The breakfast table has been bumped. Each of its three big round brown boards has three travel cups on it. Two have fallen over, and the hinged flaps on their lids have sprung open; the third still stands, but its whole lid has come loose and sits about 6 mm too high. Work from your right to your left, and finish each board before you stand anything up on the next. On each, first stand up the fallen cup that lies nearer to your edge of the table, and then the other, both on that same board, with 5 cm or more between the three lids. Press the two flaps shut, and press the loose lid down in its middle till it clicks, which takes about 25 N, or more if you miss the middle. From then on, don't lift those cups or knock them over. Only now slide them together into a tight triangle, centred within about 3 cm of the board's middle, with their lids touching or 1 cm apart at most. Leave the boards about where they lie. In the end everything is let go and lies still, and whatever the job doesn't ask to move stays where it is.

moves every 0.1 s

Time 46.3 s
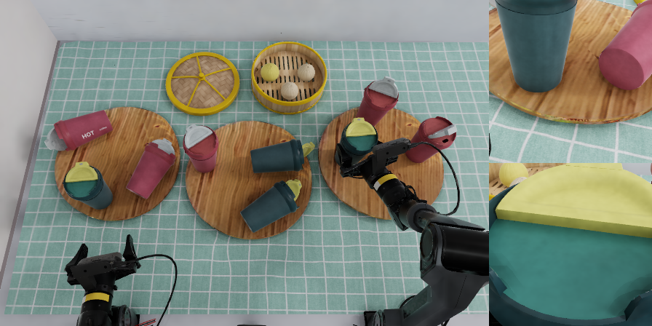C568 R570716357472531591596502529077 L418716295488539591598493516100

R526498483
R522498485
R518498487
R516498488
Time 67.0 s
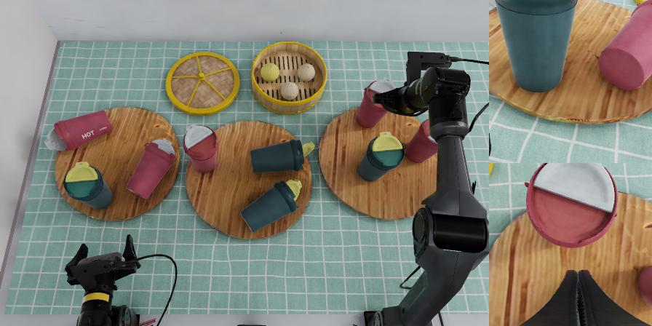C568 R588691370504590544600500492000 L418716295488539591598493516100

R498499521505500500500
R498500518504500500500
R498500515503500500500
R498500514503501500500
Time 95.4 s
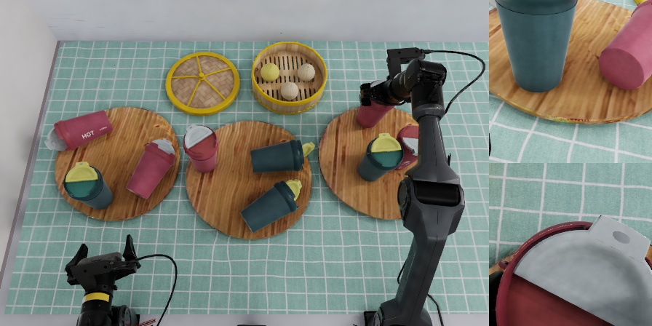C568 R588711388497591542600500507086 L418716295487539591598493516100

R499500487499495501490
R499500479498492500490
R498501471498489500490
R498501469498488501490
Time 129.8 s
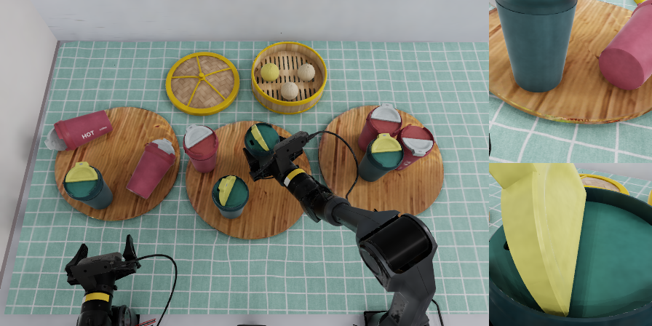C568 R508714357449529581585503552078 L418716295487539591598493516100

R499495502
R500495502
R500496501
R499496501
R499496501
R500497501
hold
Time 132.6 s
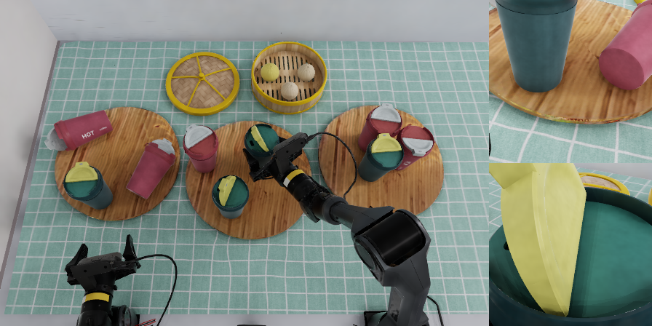C568 R508717358449528581585503552078 L418716295487539591598493516100

R501502499
R501502499
R500502499
R500502499
R500502499
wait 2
R500502499
R500501500499501499523
R500501500499501499523
R500502499499500499515
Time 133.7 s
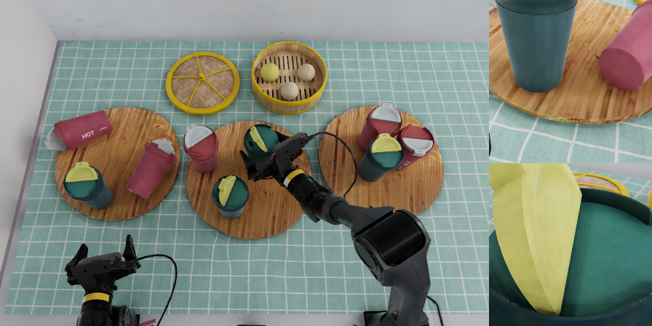C568 R508717358449528581585502553098 L418716295487539591598493516100

hold
hold
hold
hold
R502498497
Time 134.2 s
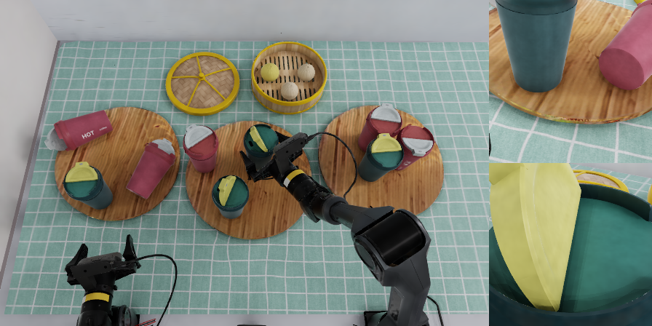C568 R508717358449529581585502552099 L418716295487539591598493516100

R504494494499500500500
R510488485498500499500
R515483477496500499500
R520477468494500497500
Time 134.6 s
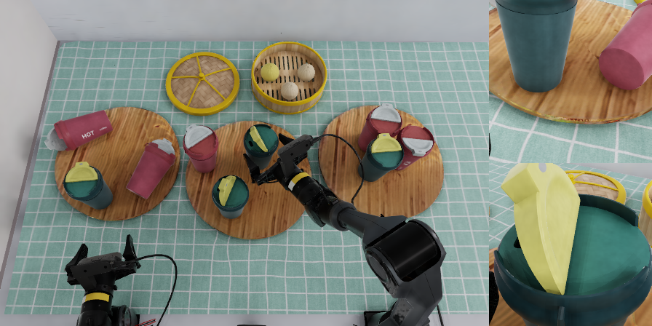C568 R511712353450531581585502552099 L418716295487539591598493516100

R523473463493500495500
R518477470490501489500
R512483479488501485500
R505487489485500482500
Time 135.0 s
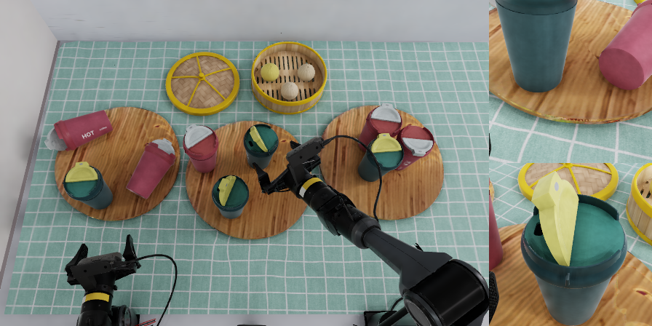C568 R517704344455545577586498551099 L418716295487539591598493516100

R501485496485500481500
R499483502484499481500
R499483505484498481500
R498483508483497482500
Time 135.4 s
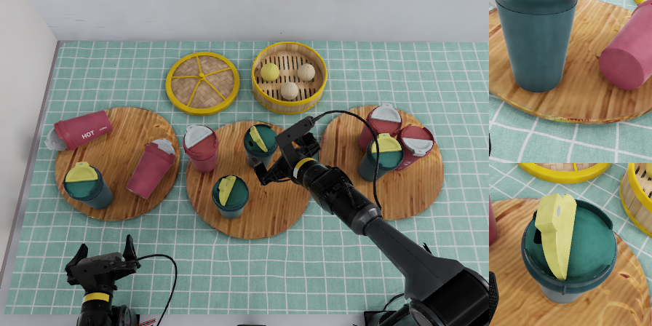C568 R516696346465565567584490553099 L418716295487539591598493516100

R496488510481497483500
R497492512478499487500
R499493514476501489500
R502495511477504494500
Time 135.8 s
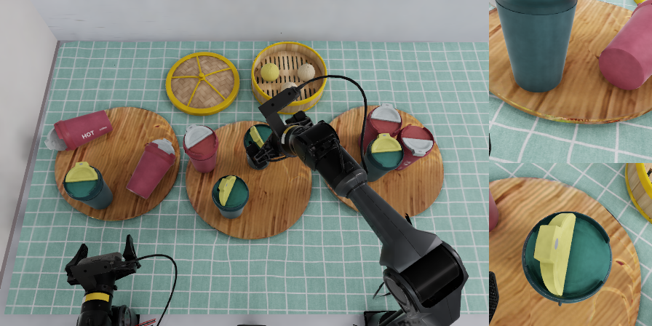C568 R514691350473581552582491556099 L418716295487539591598493516100

R503496506479507497500
R503500501486505498500
R503503500492504499500
R503504501496502500500
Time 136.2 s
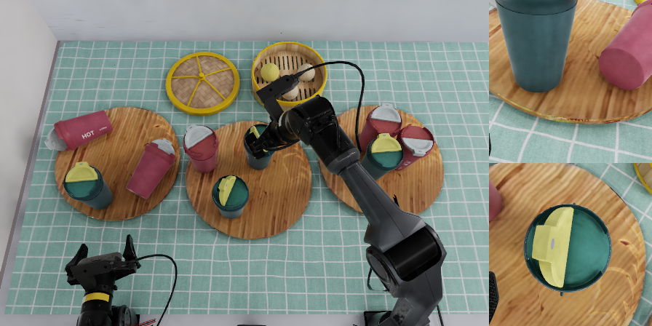C568 R514689351478589539584498554099 L418716295487539591598493516100

R502504502
R502503503
R501503503
R501503502
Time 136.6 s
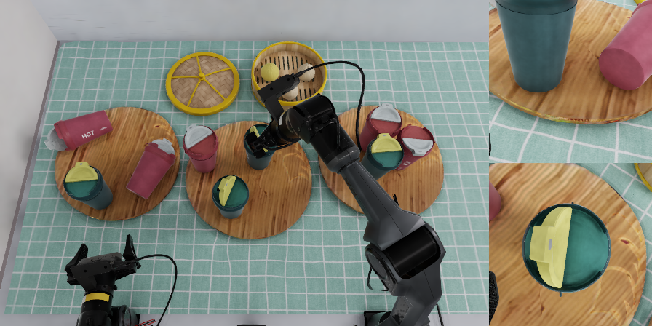C568 R514690351478590538585499553099 L418716295487539591598493516100

R501502501
hold
hold
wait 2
R499501501500500500460
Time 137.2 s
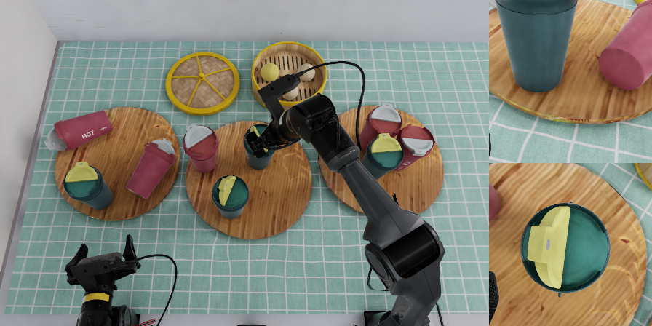C568 R515690351478590538585499553092 L418716295487539591598493516100

R499501502500500500460
R497502505500500500460
R496503506500500500460
R495504507500500500460
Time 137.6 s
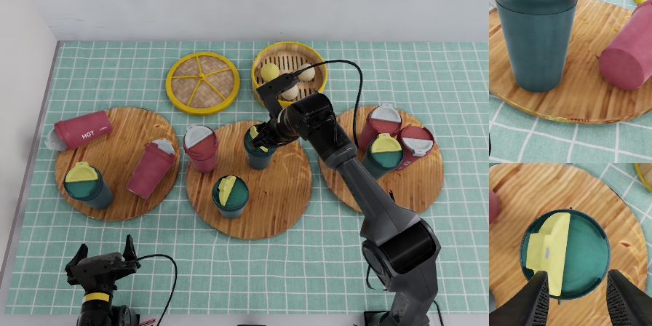C568 R514691353478590538585499553035 L418716295487539591598493516100

R495504507500500499465
R495505507500500499481
R495505506
R493508504499500499500
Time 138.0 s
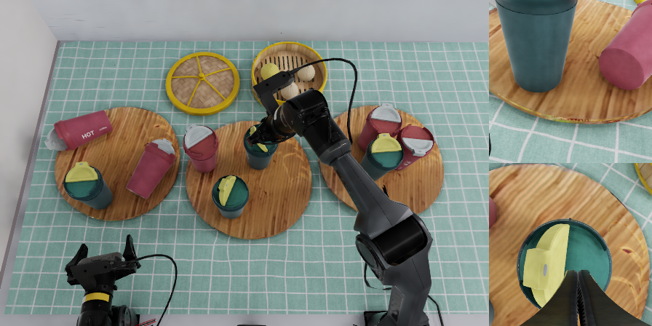C568 R512693356478590537585499552000 L418716295487539591598493516100

R492510502498499499500
R487517497497499498500
R483522494496499497500
R481525493497499497500
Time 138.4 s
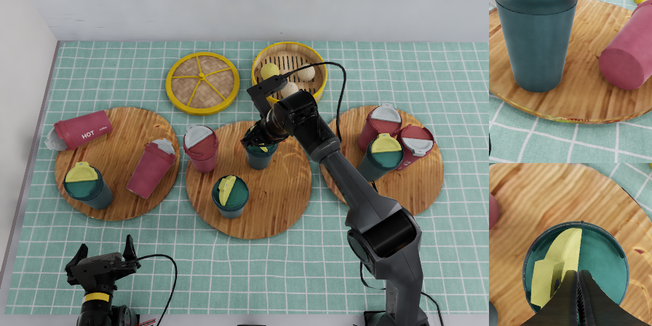C568 R509699355479592533586501552000 L418716295487539591598493516100

R483526494497499497500
R489522498498499497500
R493520500498499496500
R495514501498499497500
